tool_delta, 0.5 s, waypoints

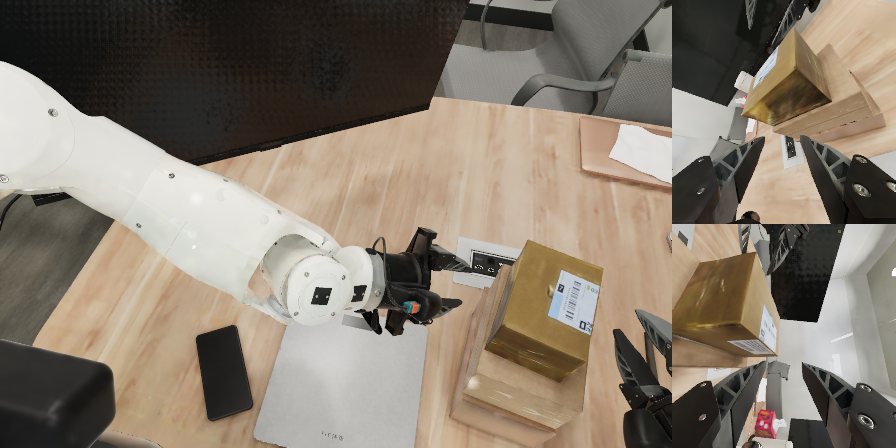R 365 522 223, -13 15 98, 7 -98 16, 45. L 172 576 315, 85 50 20, -28 73 -62, 45. Camera 839, 0 81 59, 100 0 0

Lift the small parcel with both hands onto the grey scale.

R499500499500500500499 L500491500500502502499
